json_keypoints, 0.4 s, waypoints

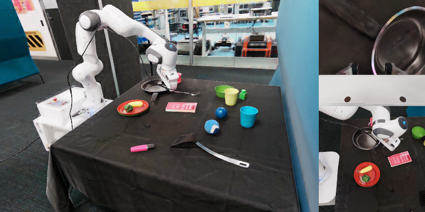R 497 124 88, -30 26 -92, -72 57 40, 49. Camera 1009 -917 558, -42 78 -47, 90 44 -9
{"arm": {"points": [533.0, 93.0, 198.6, 521.4, 104.6, 74.9, 472.0, 143.5, 102.1]}}

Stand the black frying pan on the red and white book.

{"arm": {"points": [534.8, 100.8, 187.0, 520.7, 114.0, 63.8, 472.9, 153.6, 92.4]}}
